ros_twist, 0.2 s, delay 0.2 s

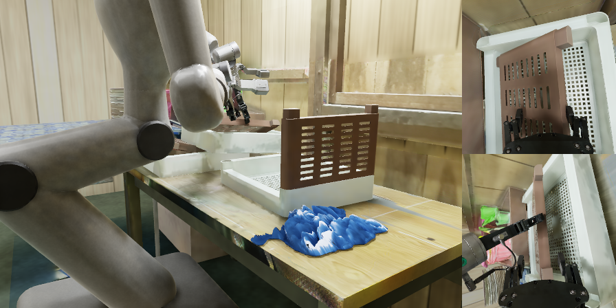R 343 131 227, 60 67 -45, -11 -48 -87, 55. L 444 229 187, 39 21 -90, -5 -97 -25, 70. Camera -290 -981 324, 48 85 -20, 87 -49 -1

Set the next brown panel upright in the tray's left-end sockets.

right_twist: {linear: {x: 0.027, y: 0.034, z: -0.017}, angular: {x: 0.00, y: -0.01, z: 0.05}}
right_gripper: {position: 0.056}
left_twist: {linear: {x: 0.003, y: 0.008, z: 0.020}, angular: {x: 0.01, y: 0.03, z: 0.00}}
left_gripper: {position: 0.070}
